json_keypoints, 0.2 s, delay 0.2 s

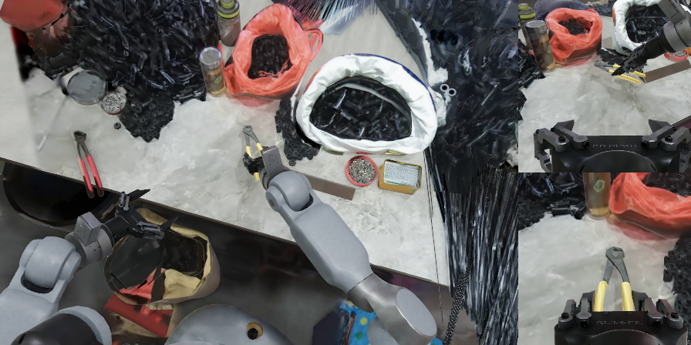R 575 221 61, 47 54 -70, 75 -67 -1, 50. L 301 330 181, 78 -23 -58, -27 -96 1, 102. Camera 160 -7 1143, 31 16 -94, 46 -89 0
{"right": {"points": [517.8, 156.6, 144.7, 548.5, 244.7, 61.5, 600.7, 198.1, 60.8]}, "left": {"points": [207.0, 357.8, 249.9, 284.5, 271.6, 181.5, 317.8, 388.7, 180.0]}}

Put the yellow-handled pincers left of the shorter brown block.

{"right": {"points": [518.2, 162.0, 103.0, 541.9, 254.7, 18.0, 608.1, 194.7, 17.9]}}
